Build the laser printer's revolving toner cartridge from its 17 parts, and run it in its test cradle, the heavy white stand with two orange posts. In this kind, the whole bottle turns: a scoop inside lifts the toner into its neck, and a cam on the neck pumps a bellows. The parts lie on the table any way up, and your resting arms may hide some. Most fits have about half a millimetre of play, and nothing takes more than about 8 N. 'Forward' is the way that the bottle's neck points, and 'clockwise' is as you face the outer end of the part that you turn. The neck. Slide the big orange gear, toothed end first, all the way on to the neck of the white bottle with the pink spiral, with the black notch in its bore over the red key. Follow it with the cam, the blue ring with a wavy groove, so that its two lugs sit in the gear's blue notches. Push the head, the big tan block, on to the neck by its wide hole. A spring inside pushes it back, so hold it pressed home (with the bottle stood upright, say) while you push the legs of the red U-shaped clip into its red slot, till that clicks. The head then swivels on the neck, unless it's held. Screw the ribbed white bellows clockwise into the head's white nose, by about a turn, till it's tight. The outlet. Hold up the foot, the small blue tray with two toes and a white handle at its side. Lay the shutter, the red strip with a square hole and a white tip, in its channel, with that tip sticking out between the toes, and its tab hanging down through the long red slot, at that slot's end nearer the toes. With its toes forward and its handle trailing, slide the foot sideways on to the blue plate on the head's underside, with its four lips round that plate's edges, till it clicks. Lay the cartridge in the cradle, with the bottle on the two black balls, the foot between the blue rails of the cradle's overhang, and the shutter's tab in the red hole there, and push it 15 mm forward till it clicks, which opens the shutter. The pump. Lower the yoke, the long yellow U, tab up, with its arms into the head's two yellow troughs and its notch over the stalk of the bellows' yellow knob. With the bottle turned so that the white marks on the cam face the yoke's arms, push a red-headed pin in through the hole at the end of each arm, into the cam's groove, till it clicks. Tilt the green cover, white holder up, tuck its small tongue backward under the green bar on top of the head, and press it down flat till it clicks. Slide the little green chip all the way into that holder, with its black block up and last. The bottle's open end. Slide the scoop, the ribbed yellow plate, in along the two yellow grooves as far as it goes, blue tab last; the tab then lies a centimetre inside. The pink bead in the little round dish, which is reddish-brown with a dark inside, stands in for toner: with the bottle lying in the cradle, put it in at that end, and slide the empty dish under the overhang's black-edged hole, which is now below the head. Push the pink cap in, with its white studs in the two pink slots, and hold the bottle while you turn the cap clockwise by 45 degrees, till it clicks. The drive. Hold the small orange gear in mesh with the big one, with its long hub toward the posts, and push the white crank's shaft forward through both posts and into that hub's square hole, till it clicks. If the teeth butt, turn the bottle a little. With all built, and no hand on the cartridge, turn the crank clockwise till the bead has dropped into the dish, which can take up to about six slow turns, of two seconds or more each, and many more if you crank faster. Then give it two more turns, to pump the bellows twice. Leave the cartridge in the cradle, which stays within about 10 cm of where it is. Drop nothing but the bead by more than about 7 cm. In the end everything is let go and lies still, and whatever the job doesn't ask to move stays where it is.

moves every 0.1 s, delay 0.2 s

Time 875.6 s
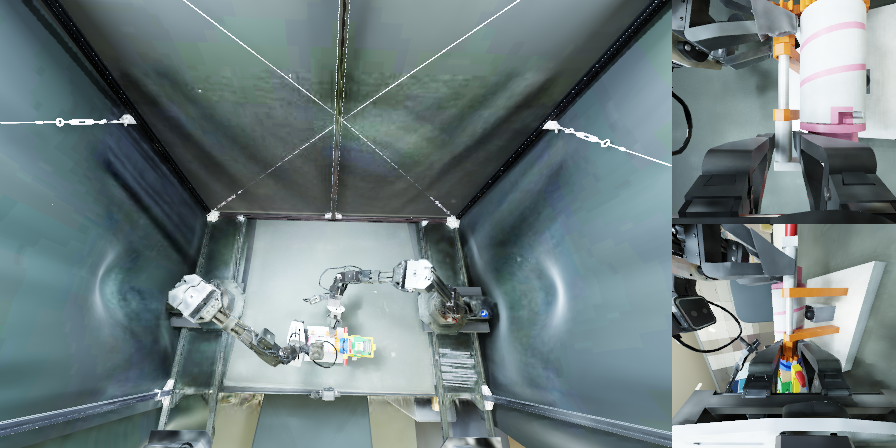C564 R504789272480531407506595531017 L486788276539584539504457590014

R494500501 L507497500
R494500501 L507497500
R494500501 L507497500
R494500501 L507497500
R496500501 L505497500
R497500501 L503498500
R499501500 L501499500
R500501500 L499500500
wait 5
